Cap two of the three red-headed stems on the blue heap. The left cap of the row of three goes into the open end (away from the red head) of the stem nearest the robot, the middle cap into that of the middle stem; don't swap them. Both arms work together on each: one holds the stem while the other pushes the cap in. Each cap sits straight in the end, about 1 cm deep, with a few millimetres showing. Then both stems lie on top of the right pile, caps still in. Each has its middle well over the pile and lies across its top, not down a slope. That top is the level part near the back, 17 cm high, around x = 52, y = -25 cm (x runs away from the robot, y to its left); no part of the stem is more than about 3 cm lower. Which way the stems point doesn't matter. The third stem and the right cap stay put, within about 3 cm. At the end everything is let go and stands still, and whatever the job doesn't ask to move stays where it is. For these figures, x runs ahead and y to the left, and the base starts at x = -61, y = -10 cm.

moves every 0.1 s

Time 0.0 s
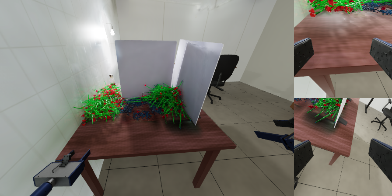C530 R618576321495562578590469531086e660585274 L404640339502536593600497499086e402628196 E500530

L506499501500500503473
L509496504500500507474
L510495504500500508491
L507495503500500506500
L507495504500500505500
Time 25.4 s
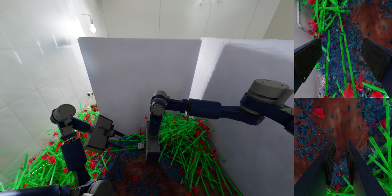C529 R501625325489599505498495600015e579544315 L464620345563575522501528404060e451607287 E500530

B519504498
B514503499
B509502499
hold
hold
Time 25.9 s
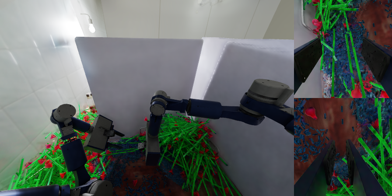C529 R504624323489599505499495600015e583543313 L468620344563575522500528404060e455607286 E500530

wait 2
B498504500
B495507500
B492509499
B489510499
B488511499
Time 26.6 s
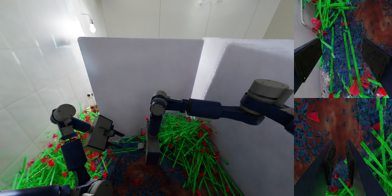C529 R502626321489599505499495600015e580545311 L465621342563575521500528404060e452608284 E500530

B491508500
B494505500
hold
hold
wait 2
R500506500499499499500e496500499
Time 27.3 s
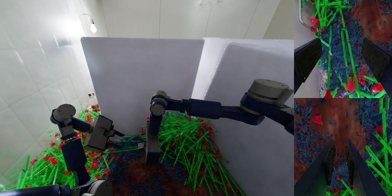C529 R497625321490599505500495600015e576544309 L461621342563575521499528404060e447608284 E500530

R499520499497499496500e485501497
R497533500495499493500e472503494
R495538505496499492500e464503491
R493533511499499494500e464503489
R492522515501499496500e471502489
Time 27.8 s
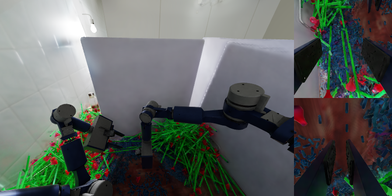C529 R496641323500600499498501600015e562545306 L461621342563575521499528404060e447608284 E500530

R493512512e481501492
R496504504e493500497
hold
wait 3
R500501499
R499502499501499500500
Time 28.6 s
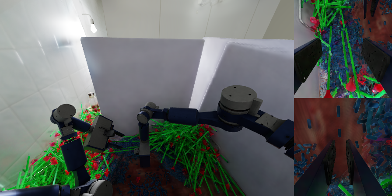C529 R494644326502600500498500600015e557546304 L461621342563575521499528404060e447608284 E500530

R499503500
R499503500
R499502500
R500502499500499500500
R500502499
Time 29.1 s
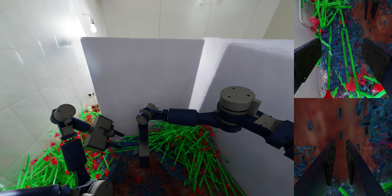C529 R494645326501600500497500600015e556546304 L461621342563575521499528404060e447608284 E500530

R499502500
R499503500
R499503499
R499502499
R500502500
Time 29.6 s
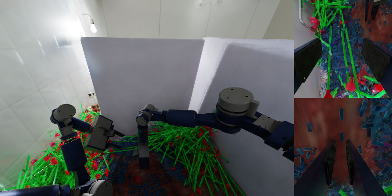C529 R493646326502600500496500600015e556547304 L461621342563575521499528404060e447608284 E500530

hold
hold
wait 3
R500501501
R499501502
R499501501
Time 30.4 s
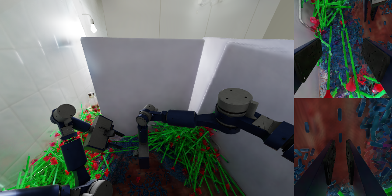C529 R493647326501600500497500600015e556547304 L461621342563575521499528404060e447608284 E500530

R500502500
R500503500
R500503500
R500502500
R500502500
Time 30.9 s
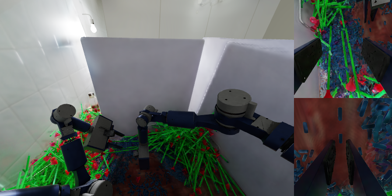C529 R493648326502600500496500600015e556548304 L461621342563575521499528404060e447608284 E500530

hold
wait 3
R500500500500499500485
R500500500500499500485
R500500504
hold
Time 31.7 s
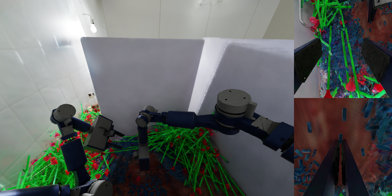C529 R493648325502600499494501600003e556547304 L461621342563575521499528404060e447608284 E500530

hold
R500495501503501502498
R501490502507501504498
R503489503511500507498
R503490504515500509498
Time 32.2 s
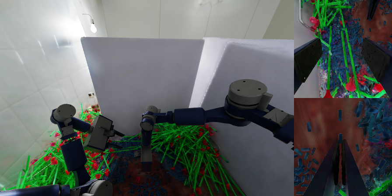C529 R493644326494599513497487599003e562540305 L461621342563575521499528404060e447608284 E500530

R504491504516499509498
R503490504515499509498
R502491505515500509498
R502492505515499509498
R501492506515499509498
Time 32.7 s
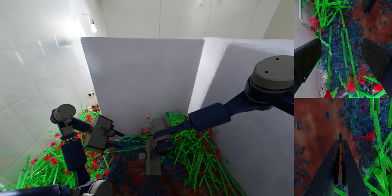C529 R495640329478588542503458591003e567526302 L461621342563575521499528404060e447608284 E500530

R500492507516500509498
R500494505513499506498
R499496503509498504498
R499498502504499503498
hold
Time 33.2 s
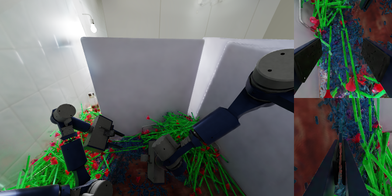C529 R495637331470577556507443582003e563522299 L461621342563575521499528404060e448608284 E500530

hold
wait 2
L503507504495498499500e501498501
L508524511486493497500e505494501
L513536514480490497500e507492501
L512530509484492498500e506494501
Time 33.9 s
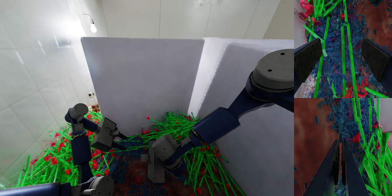C529 R495637331470577556507443582003e563522299 L465632346563577511509507401059e449606285 E500530

L506512503494497499500e503497500
L502502500
L500500500
hold
hold
L500502500499500500460
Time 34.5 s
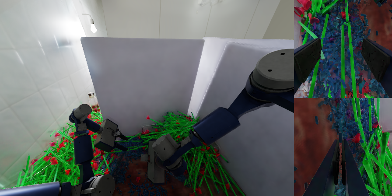C529 R495637331470577556507443582003e563522299 L466633347563577510511504401059e450605284 E500530

L500504500499500500460
L500505500500499500475
L500505500500499500488
L500505500
L499504500
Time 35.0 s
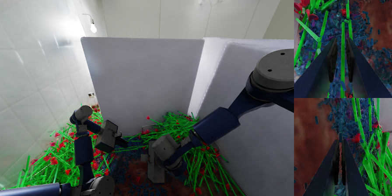C529 R495637331470577556507443582003e563522299 L466636347563577510512503401012e450606284 E500530

L499504500
L500504500
L500504500
L500505500
L500505500
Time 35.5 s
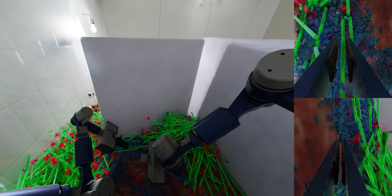C529 R495637331470577556507443582003e563522299 L466638347563577510512503401012e449607283 E500530

L500504500
L500503500
hold
hold
hold
hold
